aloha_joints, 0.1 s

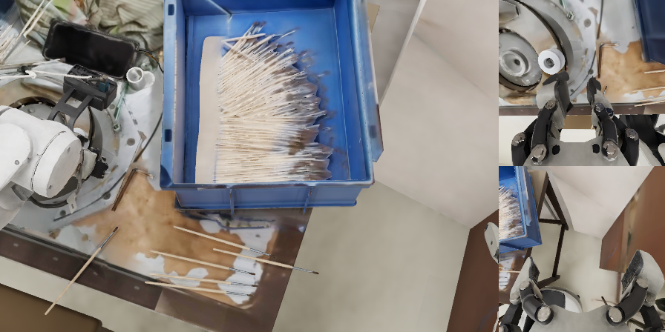R joints -68 -40 80 -134 -50 31 76, 455 -249 290, 79 11 -60, 14 -99 1, 120. L joints 68 -37 -70 -109 43 21 -83, 413 365 120, 31 8 -95, -8 -99 -11, 22. Camera 179 22 1008, 32 11 -94, 33 -95 0
[1.193, -0.640, -1.224, -1.906, 0.750, 0.360, -1.444, 0.18, -1.180, -0.706, 1.398, -2.345, -0.869, 0.539, 1.325, 1.00]

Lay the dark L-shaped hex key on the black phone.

[1.208, -0.632, -1.198, -1.927, 0.754, 0.421, -1.468, 0.18, -1.180, -0.706, 1.398, -2.345, -0.869, 0.539, 1.325, 1.00]
